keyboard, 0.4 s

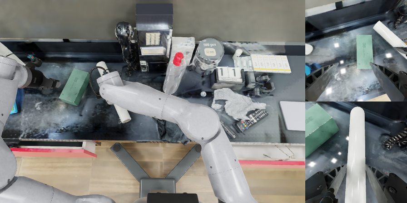R -183 858 379, -18 91 37, 90 0 44, 43. L -418 754 366, 9 94 33, 95 1 -30, 82. Camera 899, 0 94 35, 100 0 0

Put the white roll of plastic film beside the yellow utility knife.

R> f10 x15
